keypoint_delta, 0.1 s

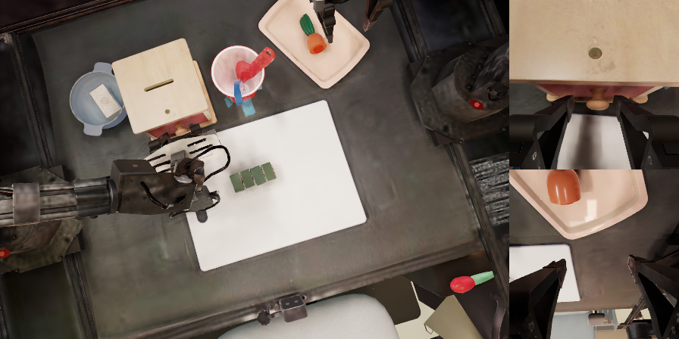R 158 575 325, 8 96 -28, 96 0 29, 67. L -172 648 146, -22 80 56, 93 1 36, 42. Camera 702, -3 99 11, 100 3 0

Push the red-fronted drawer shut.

R500500500496500499504500501 L503476454529498509481501492
